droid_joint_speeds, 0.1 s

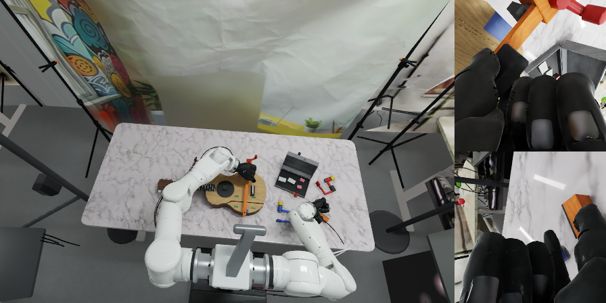R joints -95 -46 68 -99 -108 10 69, 342 -492 60, -28 -42 -86, -83 56 0, 31, tips 15 -132 210, 29 -159 195, 12 -122 113, 25 -126 115, 25 -115 98. L joints 25 -81 -7 -43 112 -37 51, 520 -67 121, 14 0 -99, -4 -100 0, 16, tips -9 154 187, 1 166 190, -9 130 109, -4 126 98, 9 126 85. Camera -80 13 1416, 50 3 -87, 7 -100 0

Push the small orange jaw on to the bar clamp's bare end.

[0.00, 0.00, 0.00, 0.00, 0.00, 0.00, 0.00, 0.65, 0.000, 0.000, 0.000, 0.000, 0.000, 0.000, 0.000, 0.000, 0.000, 0.000, 0.000, 0.000, 0.000, 0.000, 0.000, 0.04, -0.12, 0.06, 0.21, 0.06, 0.08, 0.04, 1.00, 0.000, 0.000, 0.000, 0.000, 0.000, 0.000, 0.000, 0.000, 0.000, 0.000, 0.000, 0.000, 0.000, 0.000, 0.000]
